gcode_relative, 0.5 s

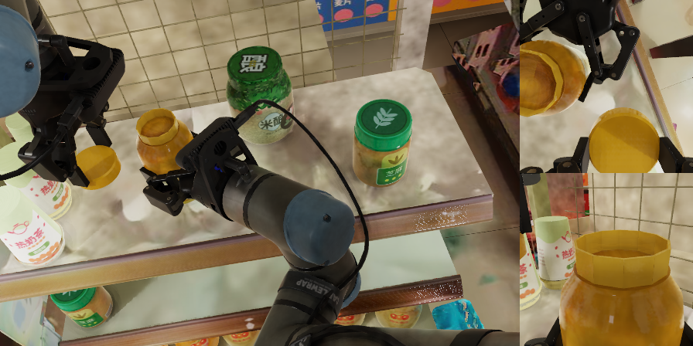R 489 175 347, 71 66 -25, 68 -73 0, 83. L 426 249 428, 0 0 -100, -93 36 0, 61. Camera -4 7 908, 61 5 -79, -9 -99 -13

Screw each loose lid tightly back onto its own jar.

T1 G91 G1 X0.0 Y0.0 Z0.0 A0.0 B0.0 C0.0 S59.6
T2 G91 G1 X54.6 Y-73.5 Z12.5 A0.0 B0.2 C4.7 S47.6
